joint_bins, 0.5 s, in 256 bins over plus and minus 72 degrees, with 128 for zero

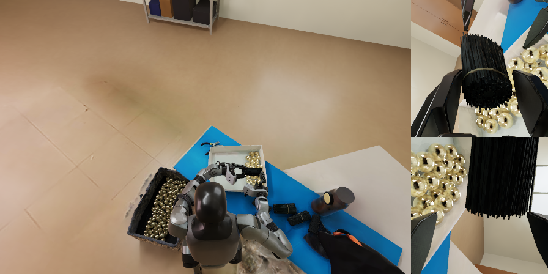R joints 19 -49 3 -45 -40 37 10, 259 -265 138, 94 -12 -31, 29 -15 94, 81. L joints -73 1 -44 59 11 -46 -33, 288 -190 153, -3 -98 -17, -56 16 -81, 46. Camera -157 37 1233, 53 -2 -85, -3 -100 0

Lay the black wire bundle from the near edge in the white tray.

168 109 73 124 161 115 171 254 145 128 145 114 99 174 115 1
